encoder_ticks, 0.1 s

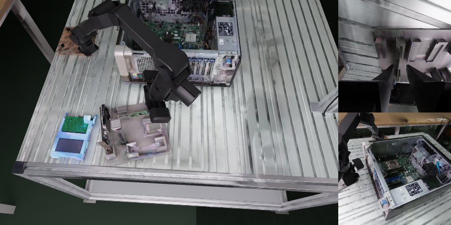R joints 1 137 119 -87 19 -50, 404 -48 61, -24 -32 -92, 81 -59 0, 23. Camera 710 -277 749, -31 34 -89, 74 67 0
2062,3603,3401,1054,2261,1476,23

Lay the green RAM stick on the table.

2057,3593,3368,1082,2265,1469,23
